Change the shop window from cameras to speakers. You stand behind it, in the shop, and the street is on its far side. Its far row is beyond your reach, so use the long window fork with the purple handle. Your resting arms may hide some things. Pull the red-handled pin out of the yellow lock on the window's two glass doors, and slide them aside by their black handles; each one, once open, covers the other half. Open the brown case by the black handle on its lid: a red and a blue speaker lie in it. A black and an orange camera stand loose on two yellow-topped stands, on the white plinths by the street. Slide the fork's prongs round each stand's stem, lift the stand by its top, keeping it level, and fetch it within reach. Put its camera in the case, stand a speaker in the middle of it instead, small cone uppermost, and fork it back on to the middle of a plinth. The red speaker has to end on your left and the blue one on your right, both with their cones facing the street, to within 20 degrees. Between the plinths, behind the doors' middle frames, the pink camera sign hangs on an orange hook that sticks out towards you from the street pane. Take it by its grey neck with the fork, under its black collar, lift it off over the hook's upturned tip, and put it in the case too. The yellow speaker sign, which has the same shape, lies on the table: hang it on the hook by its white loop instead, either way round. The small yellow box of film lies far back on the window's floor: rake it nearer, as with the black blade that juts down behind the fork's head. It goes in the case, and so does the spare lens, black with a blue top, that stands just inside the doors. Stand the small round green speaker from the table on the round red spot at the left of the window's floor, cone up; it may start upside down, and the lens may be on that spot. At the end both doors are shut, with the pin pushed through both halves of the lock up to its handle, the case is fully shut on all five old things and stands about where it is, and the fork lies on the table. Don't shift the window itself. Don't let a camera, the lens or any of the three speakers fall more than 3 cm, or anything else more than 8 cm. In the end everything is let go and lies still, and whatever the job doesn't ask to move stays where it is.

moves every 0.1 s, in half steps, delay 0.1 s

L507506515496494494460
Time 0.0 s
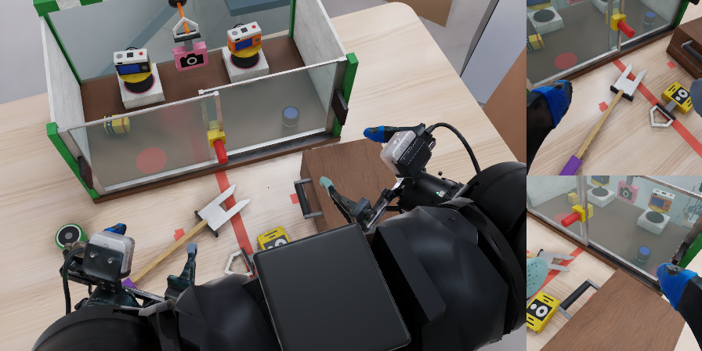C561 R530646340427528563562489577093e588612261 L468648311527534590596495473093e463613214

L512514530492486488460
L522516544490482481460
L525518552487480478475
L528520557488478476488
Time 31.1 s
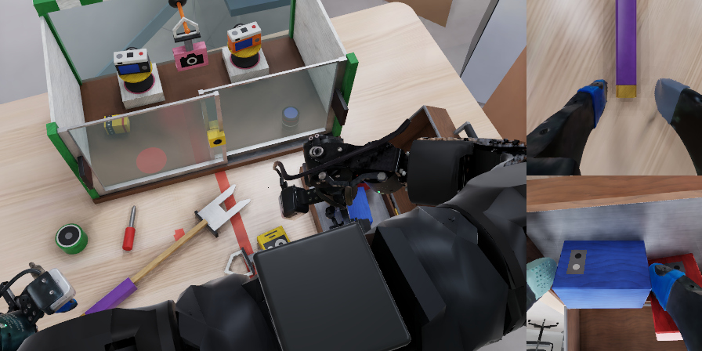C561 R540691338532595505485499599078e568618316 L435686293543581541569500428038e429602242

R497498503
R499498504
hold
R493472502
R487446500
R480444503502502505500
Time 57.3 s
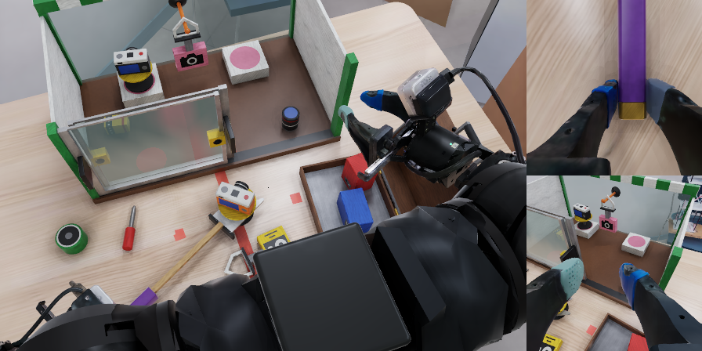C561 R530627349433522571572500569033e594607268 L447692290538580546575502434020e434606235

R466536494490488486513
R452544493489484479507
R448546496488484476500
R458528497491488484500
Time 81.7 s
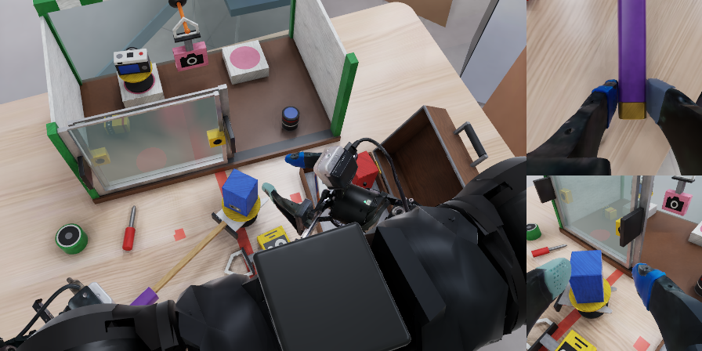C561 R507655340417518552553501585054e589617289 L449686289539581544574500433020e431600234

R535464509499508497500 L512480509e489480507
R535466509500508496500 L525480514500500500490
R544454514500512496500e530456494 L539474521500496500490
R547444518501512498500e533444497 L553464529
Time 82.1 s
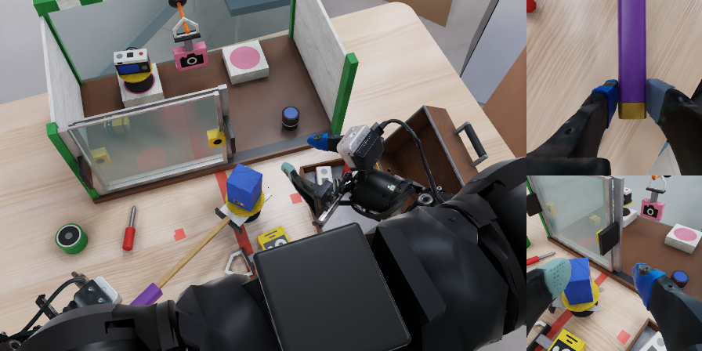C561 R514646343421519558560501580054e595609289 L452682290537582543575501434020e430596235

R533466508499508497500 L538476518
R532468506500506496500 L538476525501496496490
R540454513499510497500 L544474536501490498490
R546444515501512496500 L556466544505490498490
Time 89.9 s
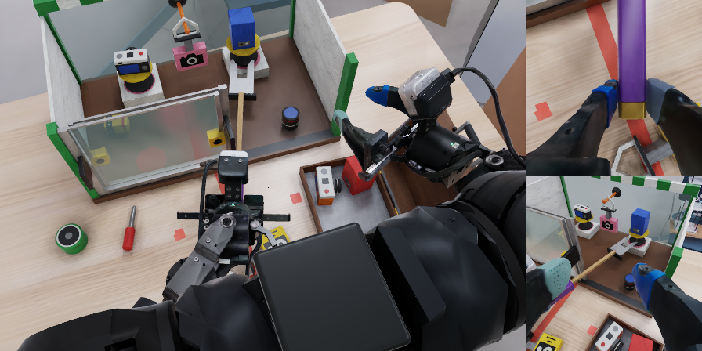C561 R530627349432521570572501569054e604589286 L491682337500580560600502498020e464633259

L479498471499516497490
L472492477500518500490
L470488476502518501490
L480486469501518498490
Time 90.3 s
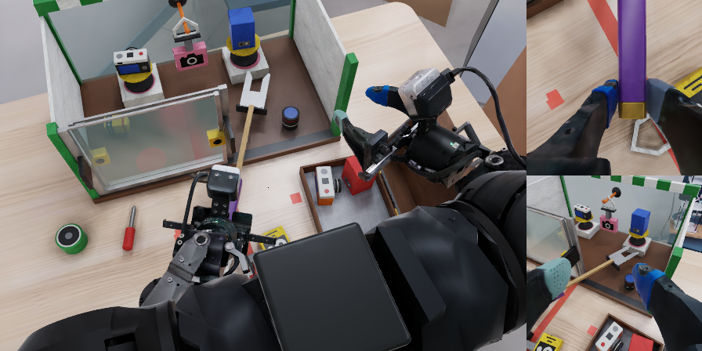C561 R530627349432521570572501569054e604589286 L487682331508581559599502484020e458631252

L484486464501516498490
L495478451501520498490
L503472439501522498490
L507480460501514498490
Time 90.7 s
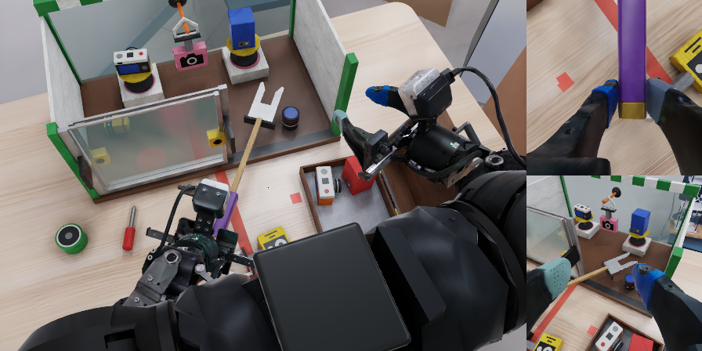C561 R530627349432521570572501569054e604589286 L484678322516581557595502470020e450627246

L505486457501510498490
L502486439501514498490
L501492447498512499490
L483500455498508499490
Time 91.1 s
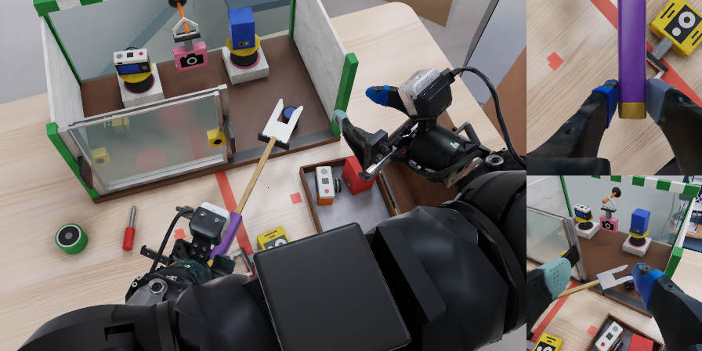C561 R530627349432521570572501569054e604589286 L484676311522581554592501461020e445621239

L466504453501506498490
L463510452497504501490
L460512457498506499490
L452512463501508498490
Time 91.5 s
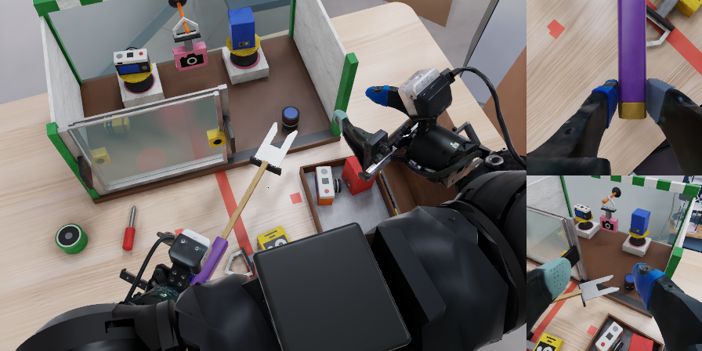C561 R530627349432521570572501569054e604589286 L479677303525581553590501457020e439612234

L434520458499508502490
L454516470
L455516471497502501490e493476489
L449518470500506500490e493474489
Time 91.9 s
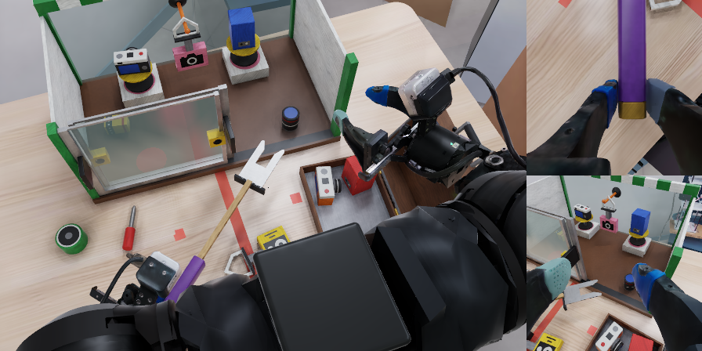C561 R530627349432521570572501569054e604589286 L469679297528581552588501452020e435604232

L435524463499506502490
L450518473
L458520476499502502490
L459522478503504499490
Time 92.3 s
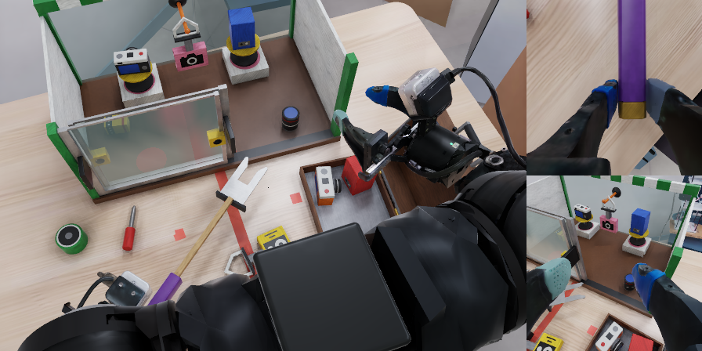C561 R530627349432521570572501569054e604589286 L460683292529580552586501449020e433600231

L452528475
L468518484499502502490
L482520491
L488522498
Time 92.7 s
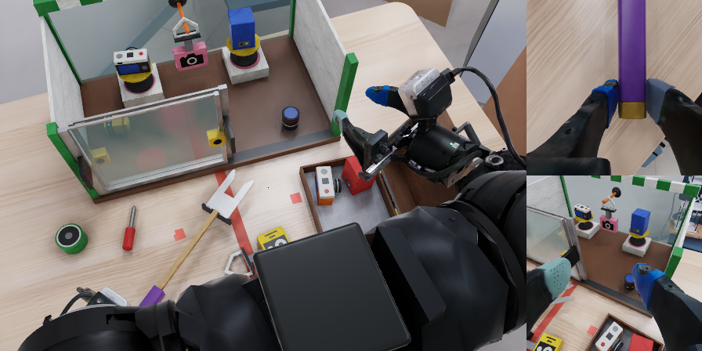C561 R530627349432521570572501569054e604589286 L452687288530581551585502447020e433601231

L488524498
L493520497
L496516499
L499514502
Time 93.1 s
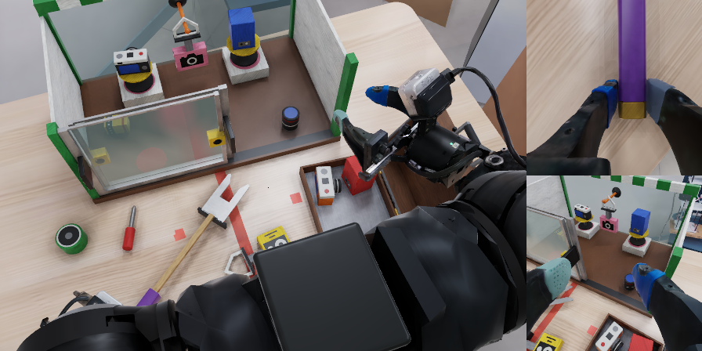C561 R530627349432521570572501569054e604589286 L450691288530580552585503447020e435604231

L502514501
L502514501
L500514500
L500508500
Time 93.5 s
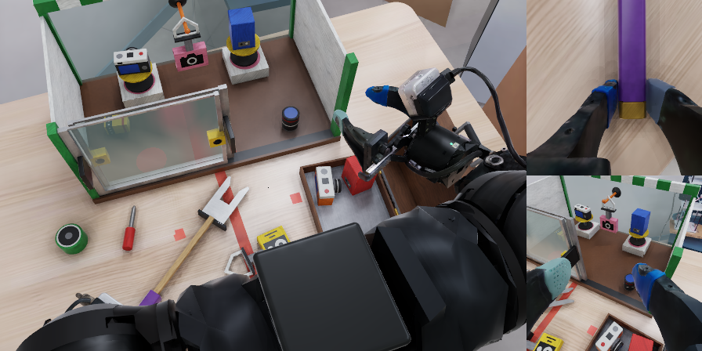C561 R530627349432521570572501569054e604589286 L450694288530580552585503447020e436606231

L499504497
L499504497
L499504497
L500502496
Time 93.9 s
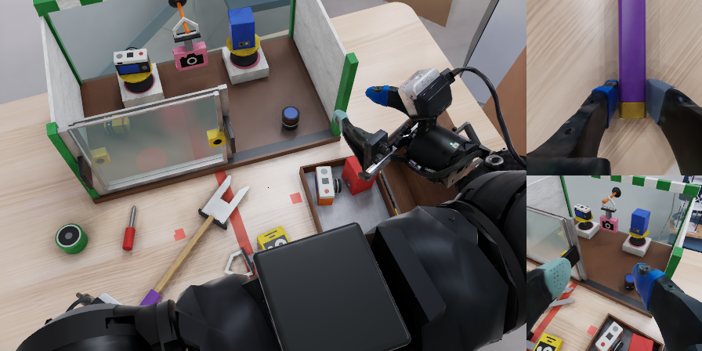C561 R530627349432521570572501569054e604589286 L450694288530580552585502447020e436607232

L501502496
L501502496
hold
R494522515497506497500 L501502498500500500518
R487546529493512495500 L503502499500500500518
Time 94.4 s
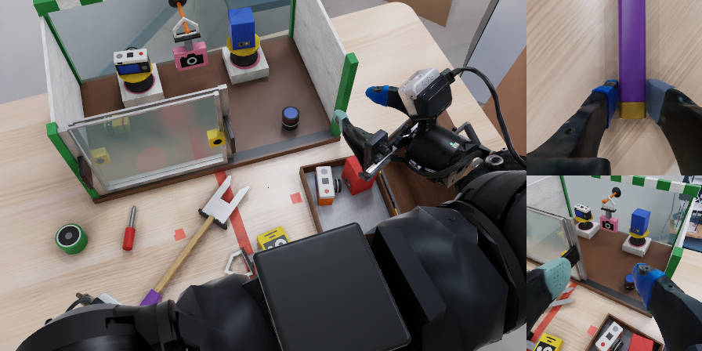C561 R530628349433522570572501569054e603590286 L450694288530580552585502447022e436607232

R479550544496512494500 L500500500500500500513
R477540555499516497500
R476536557498518499500
R476540553498518499500 L498484495
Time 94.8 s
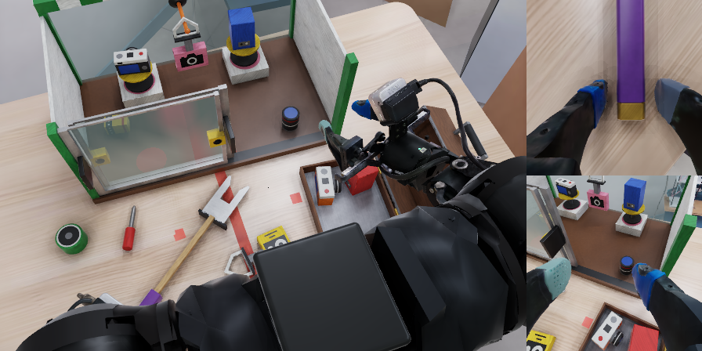C561 R527641355440532573578502563054e599601290 L451694288530580552585502447037e436607232

R477546549496518499500 L495470492
R476550547492518499500 L492464488
R476550547492518499500 L493468497500498500500
R476552547494518498500 L495472502503496499500
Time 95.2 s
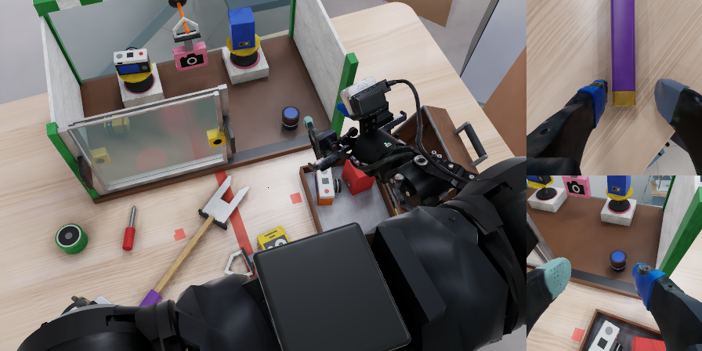C561 R523652363450538578585502553054e590615292 L450690286531580551585501447037e434602231

R477554545493518497500 L498476506504496500500
R475554544491518496500 L496474511504492500500
R475554544493516497500 L494470521507488498500
R476550540493514497500 L492472522507488498500
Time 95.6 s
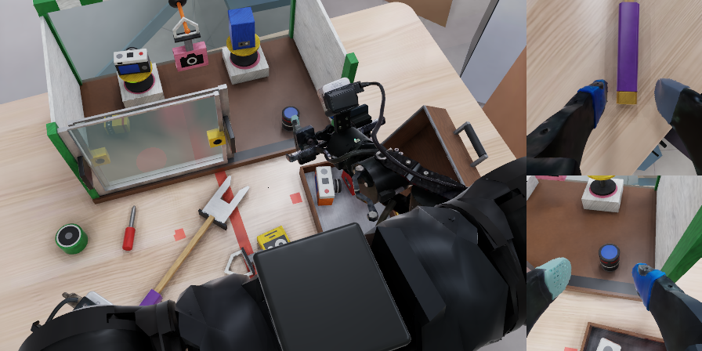C561 R520664371461545581590501543054e578623295 L449685287529579555587502451037e432598230

R480546537494512498500 L489466536509482499500
R480542535494512498500 L482458553513474499500
R485528524496508499500 L488466543511482498500
R485522522498504499500 L488470543511480500500
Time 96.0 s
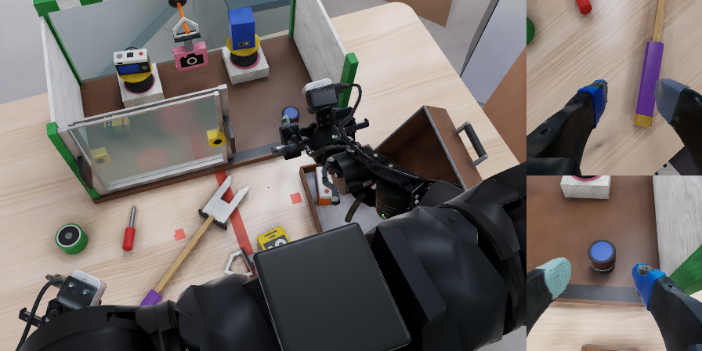C561 R517674377470550581594501534054e568627300 L447678295522574564593503464037e431596231

R490528526498504499500 L484466554513472499500
R491524518 L489468547511480498500
R492506510 L490470545511480498500
R495500502 L482462559515474499500
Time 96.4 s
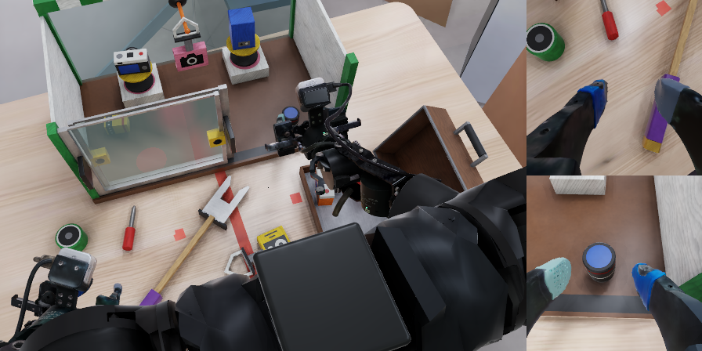C561 R516678381472551581595500532054e562628302 L444673303512570570598505479037e432596230

L489466552513480499500
L489466552513480499500
L483462558516472497500
L487464551516478497500
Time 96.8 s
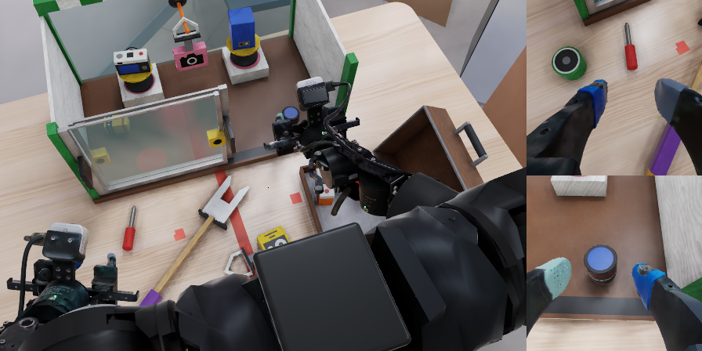C561 R516678381472551581595501532054e562628302 L441668312500564577600505496037e433601231

L487466551513480499500
L483464556513476499500
L487464551514480497500
L488472543511482498500e519536511
